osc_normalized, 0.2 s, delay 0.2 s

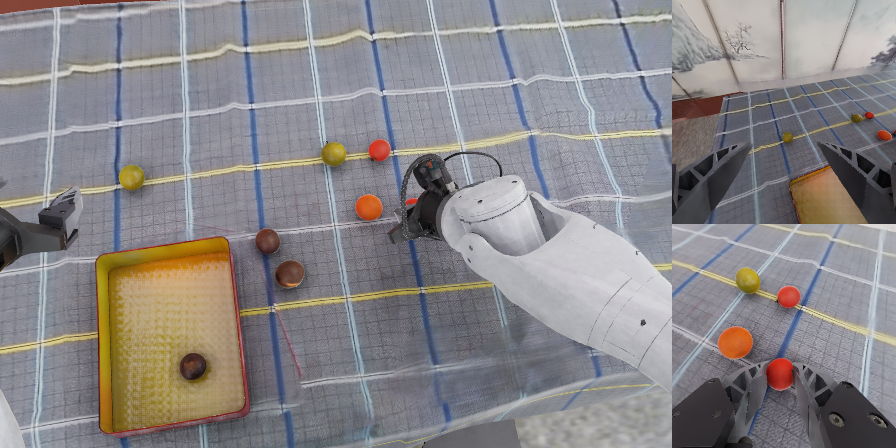R 482 -150 16, 53 22 -82, 38 -92 0, 27. L 460 301 239, 78 -21 -59, -27 -96 -1, 79. Camera 89 15 901, 40 -5 -92, -13 -99 0

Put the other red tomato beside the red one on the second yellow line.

[0.210, -0.031, 0.082, -0.004, 0.000, 0.207, 0.42, 0.000, 0.000, 0.000, 0.000, 0.000, 0.000, -1.00]
